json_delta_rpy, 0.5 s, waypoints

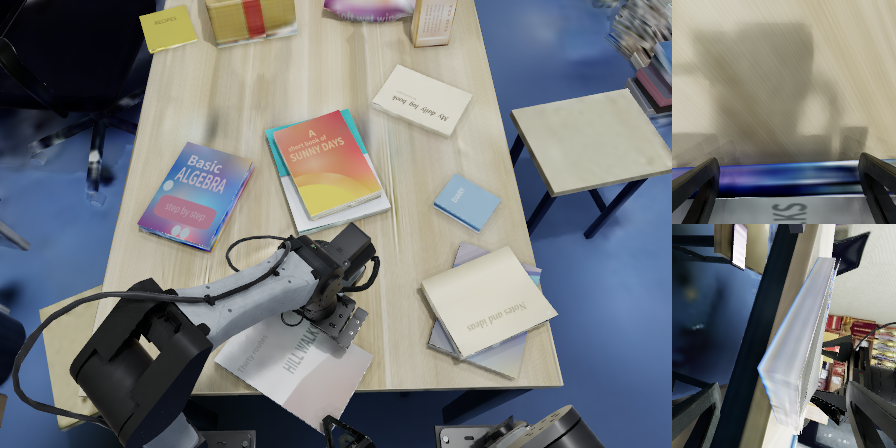R 28 10 22, 77 55 -34, 22 27 94, 88. L 216 34 28, 4 -3 -100, -54 -84 0, 98. Camera -35 9 842, 47 0 -88, -2 -100 -1

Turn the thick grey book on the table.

{"right": {"position": {"x": -0.1, "y": 0.2, "z": 0.1}, "rotation": {"roll": 0.0, "pitch": 0.0, "yaw": 0.1}}, "left": {"position": {"x": -29.0, "y": 13.7, "z": -7.2}, "rotation": {"roll": 1.1, "pitch": 1.6, "yaw": -9.5}, "grip": 1.00}}
